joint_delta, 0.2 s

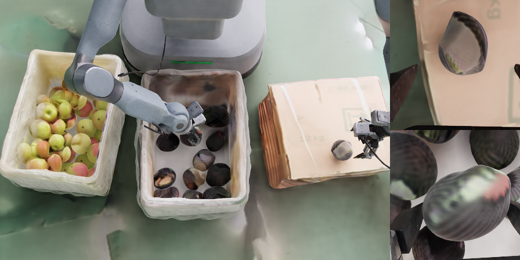R joints 12 74 -103 89 31 -22 -26, 289 4 100, -13 20 -97, 82 57 0, 85. L joints 125 21 -44 -63 -38 -32 55, 381 564 293, 4 -33 -94, -100 0 -4, 100. Camera 933 -4 1924, -34 1 -94, -2 100 2

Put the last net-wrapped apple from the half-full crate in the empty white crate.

R496502500495499503500489 L516497482497510506497501
